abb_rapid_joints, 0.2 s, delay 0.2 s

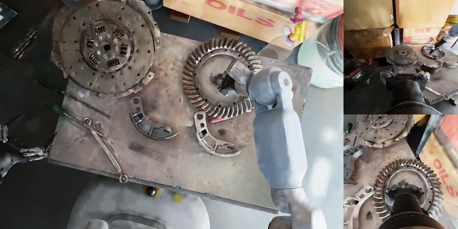R joints -19 63 -12 64 -13 -32 -64, 576 -130 17, 14 38 -91, 94 -34 0, 17. L joints 108 -78 -72 -136 -16 33 41, 300 326 212, 79 -22 -58, -27 -96 0, 104. Camera 362 -36 995, 6 2 -100, 25 -97 -1
T_ROB_R: MoveAbsJ [-18.5,63.4,-12.1,64.0,-13.4,-32.4,-64.0], vmax, fine, tool0;
T_ROB_R: g_MoveTo 16.6;
T_ROB_L: MoveAbsJ [108.5,-78.4,-72.0,-136.0,-15.7,33.2,40.9], vmax, fine, tool0;
T_ROB_L: g_MoveTo 103.6;

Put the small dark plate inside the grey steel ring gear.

T_ROB_R: MoveAbsJ [-18.6,63.6,-12.0,64.1,-13.5,-32.6,-63.9], vmax, fine, tool0;
T_ROB_R: g_MoveTo 29.7;
